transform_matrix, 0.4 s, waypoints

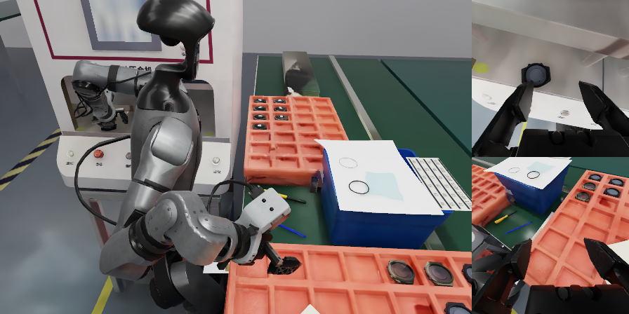R 168 -284 182, 76 31 -58, 34 -94 -5, 80. L -216 418 85, 9 66 -74, 100 -4 8, 69. Camera 33 -637 606, 14 82 -55, 99 -16 0
right matrix: 0.554 0.342 0.759 0.168 0.162 -0.938 0.305 -0.284 0.817 -0.046 -0.575 0.182; gripper: 0.080
left matrix: -0.024 0.996 0.086 -0.216 0.747 -0.039 0.663 0.418 0.664 0.081 -0.743 0.085; gripper: 0.069

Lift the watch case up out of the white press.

right matrix: 0.554 0.343 0.758 0.168 0.163 -0.938 0.306 -0.284 0.817 -0.046 -0.575 0.182
left matrix: -0.031 1.000 -0.007 -0.237 0.734 0.027 0.678 0.437 0.678 0.016 -0.735 0.099
